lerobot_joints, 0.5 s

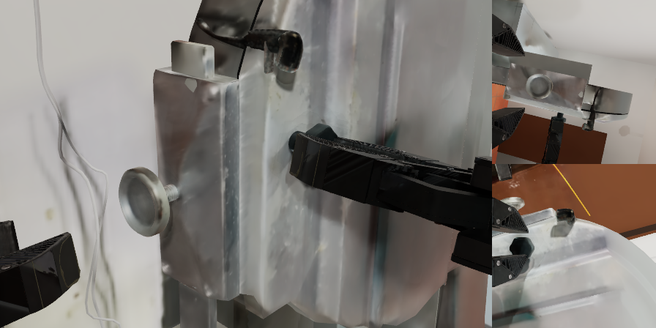R joints -39 -163 -19 -145 168 -24 -23, 424 -167 552, 100 -1 -1, -1 -96 -27, 29. L joints -91 25 -27 -74 70 66 -51, 510 -2 517, 1 -100 0, -98 -1 21, 65. Camera 188 157 695, 65 -68 -35, -72 -69 0
{"right_j1.pos": -39.1, "right_j2.pos": -162.6, "right_j3.pos": -18.7, "right_j4.pos": -145.3, "right_j5.pos": 167.5, "right_j6.pos": -23.8, "right_j7.pos": -22.5, "right_grip.pos": 27, "left_j1.pos": -91.4, "left_j2.pos": 25.5, "left_j3.pos": -27.5, "left_j4.pos": -73.7, "left_j5.pos": 70.1, "left_j6.pos": 66.4, "left_j7.pos": -50.6, "left_grip.pos": 60}

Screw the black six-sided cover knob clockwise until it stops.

{"right_j1.pos": -29.0, "right_j2.pos": -149.7, "right_j3.pos": -36.4, "right_j4.pos": -145.2, "right_j5.pos": 130.6, "right_j6.pos": -49.6, "right_j7.pos": -14.2, "right_grip.pos": 15, "left_j1.pos": -91.4, "left_j2.pos": 25.5, "left_j3.pos": -27.5, "left_j4.pos": -73.7, "left_j5.pos": 70.1, "left_j6.pos": 66.4, "left_j7.pos": -50.6, "left_grip.pos": 60}
